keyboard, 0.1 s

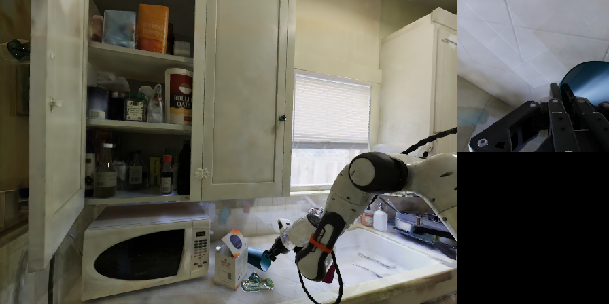R 208 502 880, -37 72 58, -55 33 -76, 8. Camera 743, 0 1 100, 100 -3 0

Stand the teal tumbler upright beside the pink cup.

> x8
